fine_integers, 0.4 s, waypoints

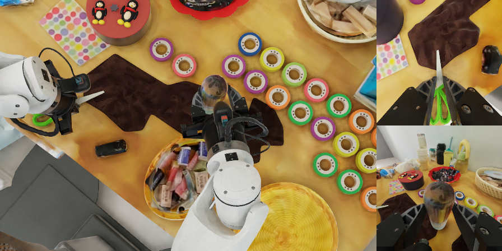R 459 -46 118, 59 59 -55, 71 -71 -1, 50. L 294 190 23, 17 -12 -98, -60 -80 0, 13. Camera 238 -145 1252, 13 9 -99, 58 -81 0
45946,-4608,11843,-22955,-9452,-12347,4962,29426,18984,2258,29075,-9619,3096,1332

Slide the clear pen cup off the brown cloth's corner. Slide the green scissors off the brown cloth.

46437,-4982,12093,-22956,-9472,-12341,3720,29157,19141,2982,28412,-11058,3047,0
